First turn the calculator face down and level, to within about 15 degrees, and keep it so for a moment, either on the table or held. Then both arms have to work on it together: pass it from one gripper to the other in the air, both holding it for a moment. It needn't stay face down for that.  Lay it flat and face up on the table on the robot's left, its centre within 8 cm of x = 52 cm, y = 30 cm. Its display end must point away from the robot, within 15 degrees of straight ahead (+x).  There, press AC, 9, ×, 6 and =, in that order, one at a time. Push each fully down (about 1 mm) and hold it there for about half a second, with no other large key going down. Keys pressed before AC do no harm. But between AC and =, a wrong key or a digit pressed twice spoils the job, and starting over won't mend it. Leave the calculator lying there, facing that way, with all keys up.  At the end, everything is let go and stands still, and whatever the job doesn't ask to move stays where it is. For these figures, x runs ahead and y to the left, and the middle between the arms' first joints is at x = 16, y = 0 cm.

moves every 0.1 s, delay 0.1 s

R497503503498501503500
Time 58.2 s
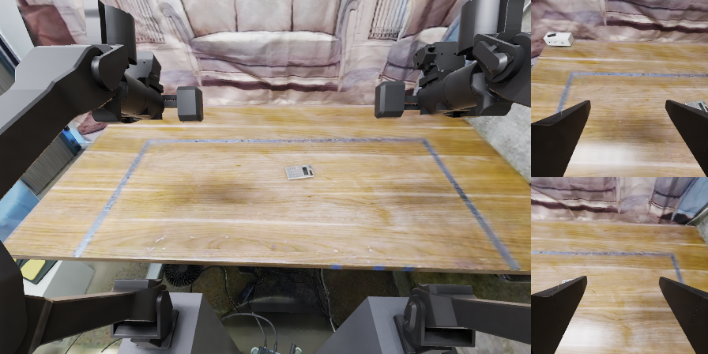C547 R572568361502564577600499498086 L445570365501565576600498501087

R495504507496503507500
R488512515491507515500
R483517521488510521500
R474528528481516527500
R468536533476520532500
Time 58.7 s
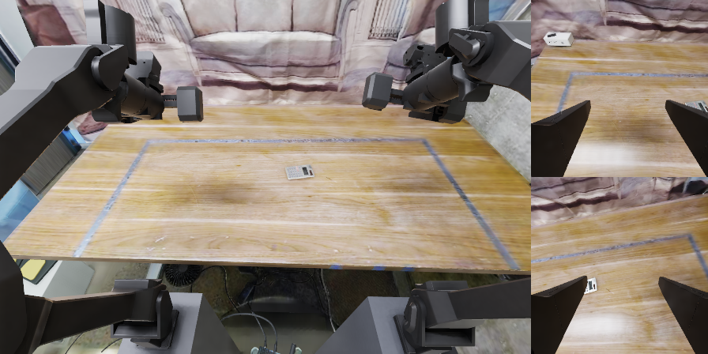C547 R565576369493576565595525481086 L445570365501565576600498501086

R464544532472525531500
R464548529470528530500
R463552523468531525500
R462556520466532523500
R464556513466532517500
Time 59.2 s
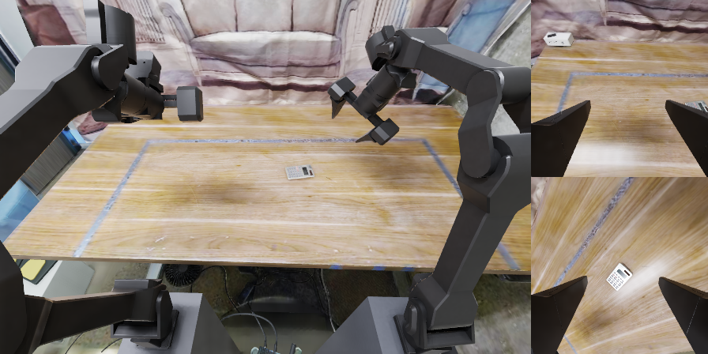C547 R548598381477592531558539428086 L445570365501565576600498501086

R467554508467531513500
R474544503473525508500
R480534500480519505500
R488519500489511503500
R494510500494505501500
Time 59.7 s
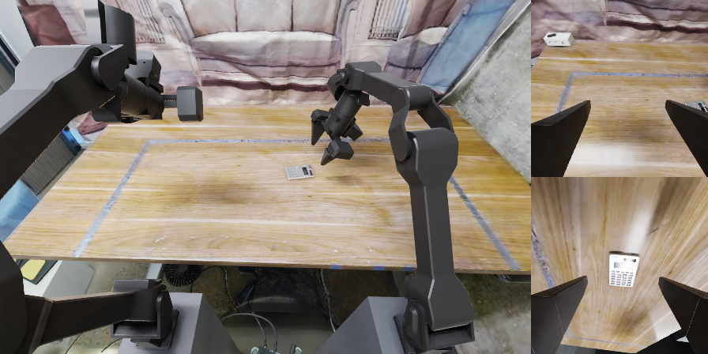C547 R534620384468595499515504401086 L445570365501565576600498501086

R498502500
hold
hold
hold
R498505501500500500494
R496510500500500500494
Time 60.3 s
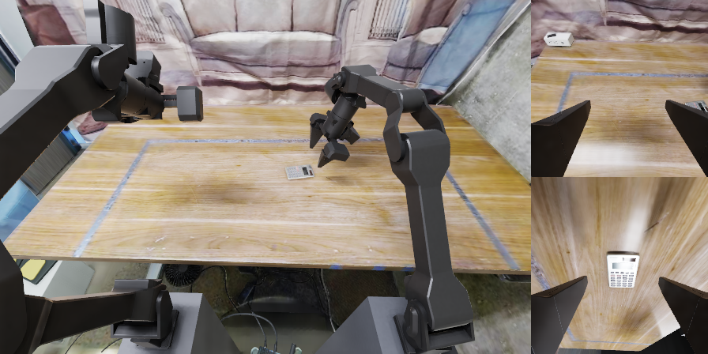C547 R533622384467594497512501401084 L445570365501565576600498501086

R493519499
R491524498
R492524498500499500500
R494521499
R497516499
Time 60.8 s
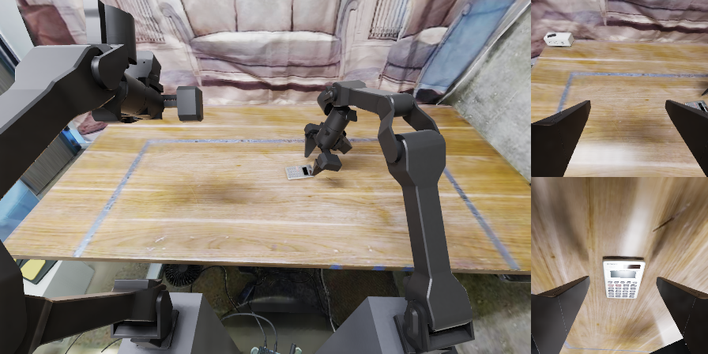C547 R529633383467594496513501401081 L445570365501565576600498501086

R499512499
R500506500
R500505500
R500502500
hold
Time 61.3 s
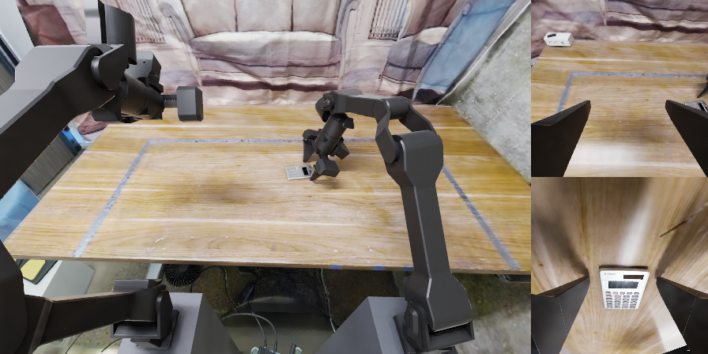C547 R529636383467594497513501401081 L445570365501565576600498501086

R500501500500500500465
R500501500500500500465
R500500500500500500480
R500500500500500500494
R500500500500500500494
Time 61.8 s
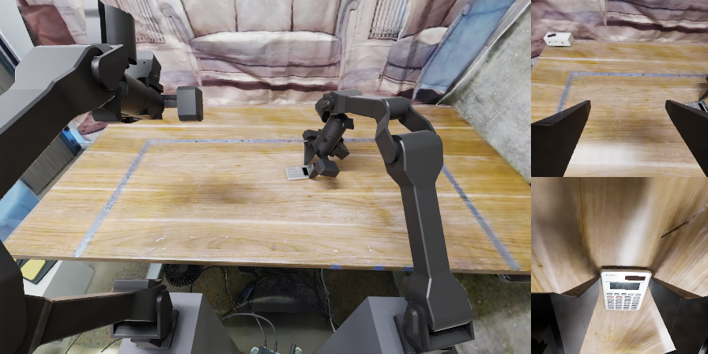C547 R529637383467594497513501401053 L445570365501565576600498501086

R500500500500500500494
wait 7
R500495500
R500489501
R500478501
R500469501
